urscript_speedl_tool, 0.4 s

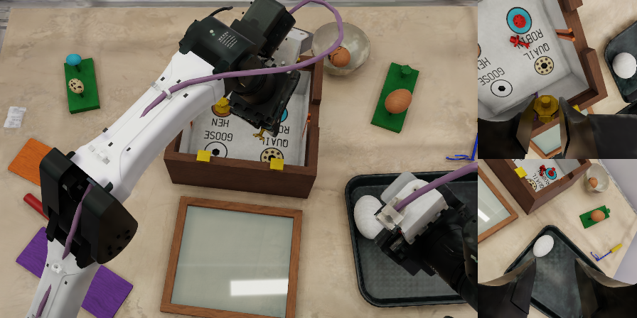R 223 613 184, -36 56 75, 68 -40 62, 52. L 46 704 373, 38 90 20, 81 -22 -54, 30. Camera 855, 0 92 40, 100 0 0

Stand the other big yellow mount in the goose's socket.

speedl(in_tool([0.005, -0.043, -0.044, 0.04, 0.05, -0.45]), a=5) # right
rq_move(104) # right
speedl(in_tool([-0.020, 0.114, -0.043, -0.36, -0.07, -0.24]), a=5) # left
rq_move(202) # left
